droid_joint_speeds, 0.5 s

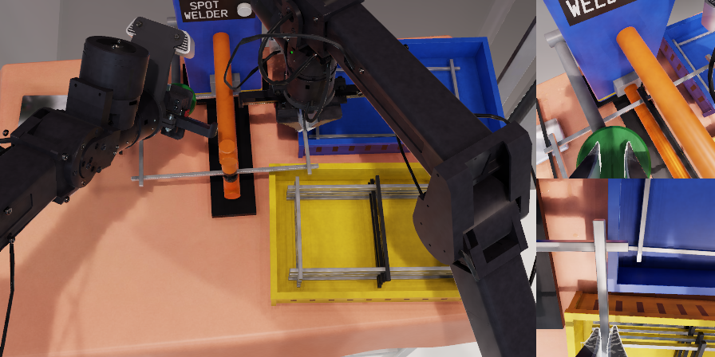R joints 28 136 131 -82 0 27, 419 -89 110, -1 0 -100, 0 -100 0, 5. L joints -27 99 74 -16 -1 0, 437 78 176, 64 -33 -69, -46 -89 1, 16. Camera 1 -3 868, 41 -4 -91, -8 -100 1

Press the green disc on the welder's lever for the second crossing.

[0.03, -0.15, -0.23, 0.09, 0.02, 0.04, 1.00, 0.05, -0.08, 0.05, -0.15, 0.00, -0.01, 0.81]
